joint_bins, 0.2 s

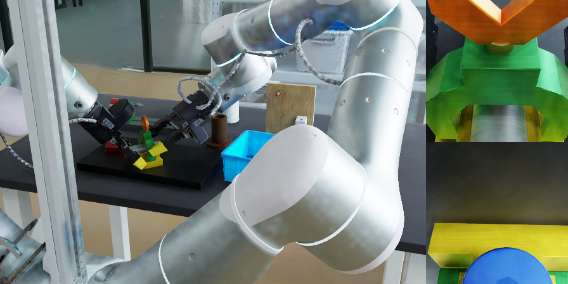R joints 17 -64 5 81 14 23 76, 505 91 68, -58 64 -51, -74 -67 -1, 71. L joints -12 -44 30 119 65 100 -4, 481 118 39, 42 -45 -79, -74 -68 0, 72. Camera -563 -394 560, 88 27 -39, 29 -96 -1

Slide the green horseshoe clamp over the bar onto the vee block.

128 128 128 128 128 128 128 91 128 128 128 128 128 128 128 93
